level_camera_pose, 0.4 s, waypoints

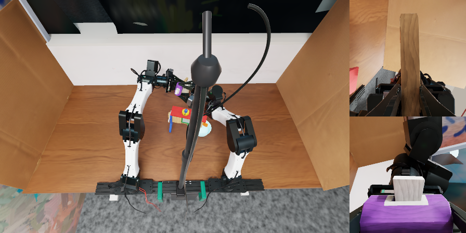R 29 660 598, -97 -16 17, 18 -97 15, 64. L 49 675 654, 98 19 4, 18 -96 21, 13. Camera 995, 1 84 55, 100 -1 0
R507665400403484517518403515064 L512669414598519504518404521013

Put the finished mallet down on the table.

R504664393401487505514402514049 L511674419596526512523404518000
